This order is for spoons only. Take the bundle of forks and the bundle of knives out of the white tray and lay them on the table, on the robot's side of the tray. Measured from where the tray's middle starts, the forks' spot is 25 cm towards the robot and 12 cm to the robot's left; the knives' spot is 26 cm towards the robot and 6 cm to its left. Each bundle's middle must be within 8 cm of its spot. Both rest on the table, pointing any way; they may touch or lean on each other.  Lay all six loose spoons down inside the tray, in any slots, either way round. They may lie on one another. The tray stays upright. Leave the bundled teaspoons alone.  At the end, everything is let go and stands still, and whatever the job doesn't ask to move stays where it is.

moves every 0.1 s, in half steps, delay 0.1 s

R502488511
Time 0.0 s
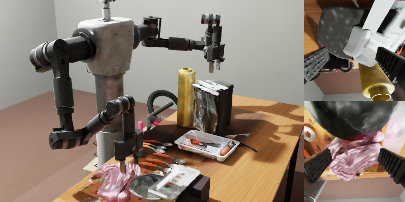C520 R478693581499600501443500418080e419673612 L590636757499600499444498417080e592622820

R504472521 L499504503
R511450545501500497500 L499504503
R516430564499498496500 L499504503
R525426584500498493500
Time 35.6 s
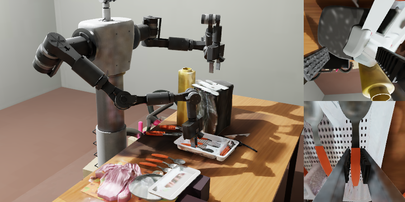C520 R556716670510600498442504418016e467641642 L590636757499600499444498417080e592622820

R500502500500500500509
hold
hold
hold
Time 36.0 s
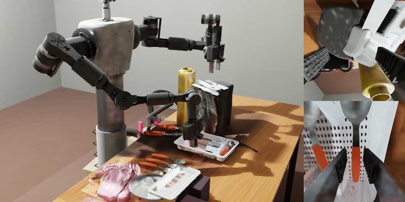C520 R556716670509600499442504418028e468641642 L590636757499600499444498417080e592622820

R498476501
R498454501
R477444487500498500500
R452440472
R426468451497496499500
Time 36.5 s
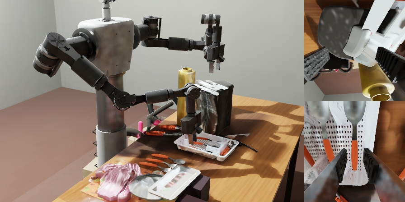C520 R554708670509600499443505418028e467641639 L590636757499600499444498417080e592622820

R408496439496494501500
R397512432495496503507
R396512435495496503507
R408512441
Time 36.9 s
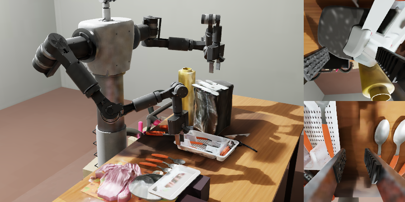C520 R534704658508600497446502416033e454651622 L590636757499600499444498417080e592622820

R421512447498498501500
R444508463
R463506474
R482504488
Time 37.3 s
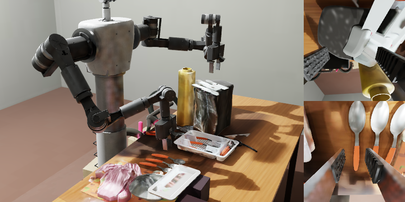C520 R520706650508600496448501415034e443656612 L590636757499600499444498417080e592622820

R494502494
hold
hold
R499516503
R498530504
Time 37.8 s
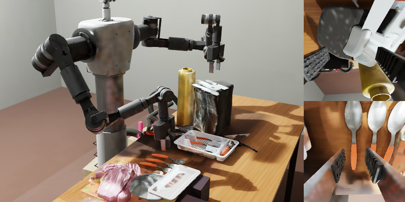C520 R518706649508600496448501415034e441656610 L590636757499600499444498417080e592622820

R494554506
R496570508
R493558504
R495538503
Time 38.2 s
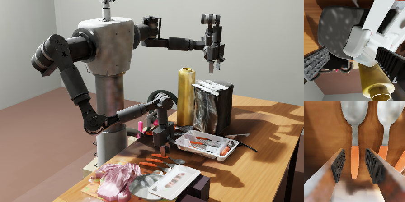C520 R518717650508600496447501415034e438660612 L590636757499600499444498417080e592622820

R498520501498500501466
R498508501498500501466
R500502500500500500482
R500502500500500500486
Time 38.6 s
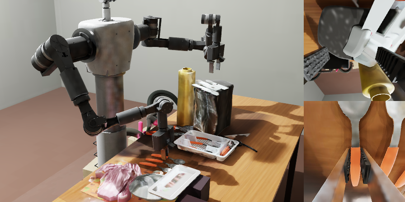C520 R517720650507600496447500415015e437661613 L590636757499600499444498417080e592622820

R500500500500500500486
R500500500500498500486
R500488500
R500476500
R501452502
R502434499
R527430511501502497490
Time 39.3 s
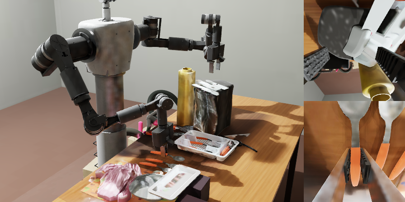C520 R517716650506600496448500415015e438660612 L590636757499600499444498417080e592622820

R552436523
R581460542503502498490
R600482553503504498490
R603494561503504498490e572470586
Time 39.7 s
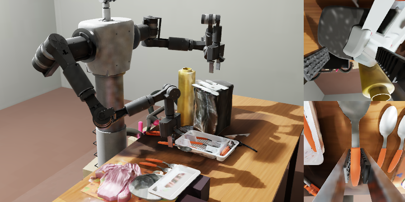C520 R528705655507600496446501416015e450653618 L590636757499600499444498417080e592622820

R604498563505502497490e569462589
R589500558
R578498549
R555496535502502499490
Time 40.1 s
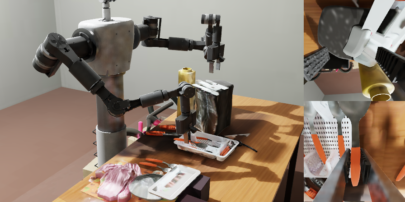C520 R548705665509600498444504417015e462646634 L590636757499600499444498417080e592622820

R534494525
R515498512
R506498506
hold
